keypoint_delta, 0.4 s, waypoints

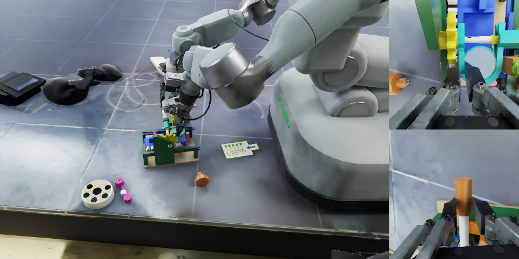R -127 760 1028, -31 95 -5, 93 32 17, 22. L -63 752 848, -25 97 -4, -18 0 98, 8. Camera 873, 0 65 76, 100 0 0

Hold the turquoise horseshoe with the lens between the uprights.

R502499490521507502480493495 L500500500501500491498500506
